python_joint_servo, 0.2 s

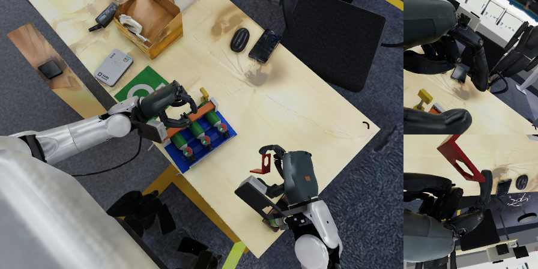R joints -31 -23 44 -104 15 22 3, 368 -63 264, -2 65 -76, 73 53 43, 41, tips 23 93 131, 3 153 141, -23 94 76, -48 99 82, -69 120 74. L joints -1 20 -21 -89 -24 12 -30, 359 153 218, 33 -86 -39, -79 -2 -62, 26, tips 20 -65 80, 9 -137 138, -18 -102 65, -33 -120 76, -54 -128 64. Camera 180 -41 901, 23 20 -95, 66 -75 0
right.servo_j([-0.537, -0.397, 0.766, -1.824, 0.255, 0.387, 0.047])
right.gripper.move(0.041)
right.move_thumb(0.023, 0.093, 0.131)
right.move_index(0.003, 0.153, 0.141)
right.move_middle(-0.023, 0.094, 0.076)
right.move_ring(-0.048, 0.099, 0.082)
right.move_little(-0.069, 0.120, 0.074)
left.servo_j([-0.011, 0.353, -0.363, -1.560, -0.426, 0.212, -0.516])
left.gripper.move(0.026)
left.move_thumb(0.020, -0.065, 0.080)
left.move_index(0.009, -0.137, 0.138)
left.move_middle(-0.018, -0.102, 0.065)
left.move_ring(-0.033, -0.120, 0.076)
left.move_little(-0.054, -0.128, 0.064)

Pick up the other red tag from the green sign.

right.servo_j([-0.597, -0.581, 0.774, -1.950, 0.310, 0.529, 0.112])
right.gripper.move(0.000)
left.servo_j([-0.031, 0.496, -0.367, -1.546, -0.548, 0.185, -0.541])
left.gripper.move(0.039)
left.move_thumb(0.020, -0.064, 0.080)
left.move_index(0.009, -0.139, 0.139)
